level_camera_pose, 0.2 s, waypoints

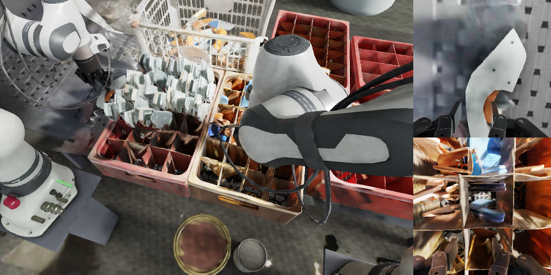R 142 575 305, 6 100 -2, 95 -7 -30, 50. L -422 684 660, 0 100 0, 99 0 -15, 44. Camera 718, 0 85 53, 100 0 0
R535644326506600498595493470050 L394671415500600500599500485044

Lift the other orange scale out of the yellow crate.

L394663414500600500599500485044
